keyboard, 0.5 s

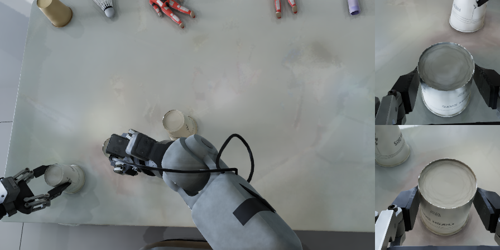R -379 789 183, -74 62 27, 34 0 94, 57. L -526 793 126, 57 63 52, 67 0 -74, 57. Camera 851, -24 93 27, 97 25 0

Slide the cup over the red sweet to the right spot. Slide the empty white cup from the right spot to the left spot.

R> a70 r1 w31 q6 x3 L> x2
